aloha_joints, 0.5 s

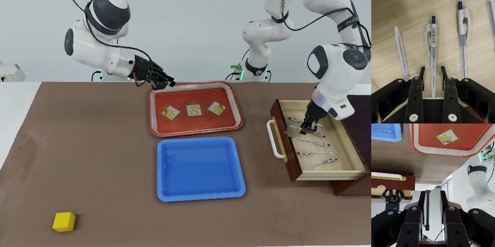R joints 12 -8 5 -120 56 106 73, 440 -65 294, -20 76 -61, -97 -25 0, 20. L joints 1 0 -1 -123 0 123 -63, 538 458 129, 1 1 -100, 92 -39 0, 28. Camera 1049 -38 875, -59 3 -81, 2 100 2
[0.023, -0.008, -0.013, -2.140, 0.005, 2.151, -1.095, 0.32, 0.209, -0.133, 0.082, -2.088, 0.975, 1.843, 1.272, 0.23]

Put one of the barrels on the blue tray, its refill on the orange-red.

[0.022, 0.011, -0.014, -2.132, 0.004, 2.154, -1.096, 0.00, 0.209, -0.133, 0.082, -2.088, 0.975, 1.843, 1.272, 0.23]
